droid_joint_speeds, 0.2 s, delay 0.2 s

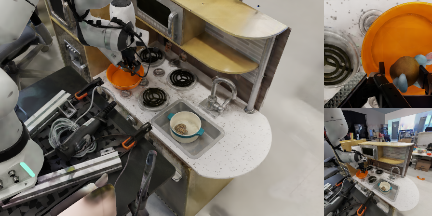R joints 16 56 6 -108 -16 168 33, 543 250 154, 5 7 -100, -1 100 7, 46. Camera 7 -624 1136, 40 49 -77, 78 -63 0

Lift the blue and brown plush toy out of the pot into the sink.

[-0.54, -0.06, 0.05, -0.16, -0.46, 0.03, -0.93, 0.30]
